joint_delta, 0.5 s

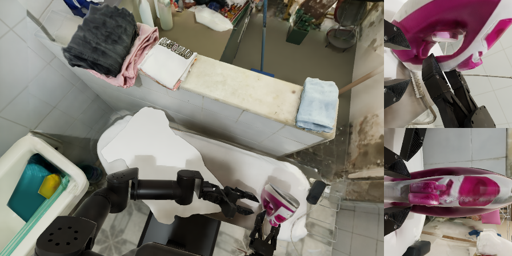R joints 50 -25 6 -99 -17 -41 -18, 258 -336 85, 98 -12 -17, -13 -99 0, 45. L joints -31 15 -80 -84 -1 1 -17, 270 -267 62, 5 -92 -39, -92 11 -38, 48. Camera 233 13 1012, 29 10 -95, 33 -94 0

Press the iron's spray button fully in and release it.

R501499499501500497501515 L500500500501500500500501
